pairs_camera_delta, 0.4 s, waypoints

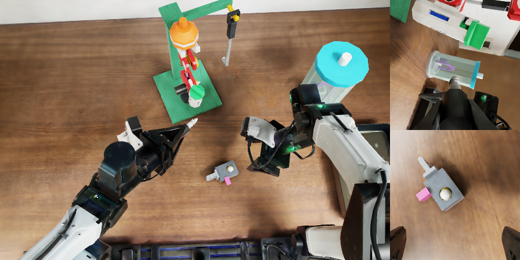R 150 61 820, -56 33 76, 22 -83 52, 82. L -35 7 740, 66 -55 51, 7 -63 -77, 22. Camera 890, -1 -36 -93

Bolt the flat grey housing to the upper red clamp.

R: position x=-14 y=+9 z=+31 rotation rx=+9.4 ry=-21.6 rz=-24.0 | L: position x=+0 y=+0 z=+0 grip=-22
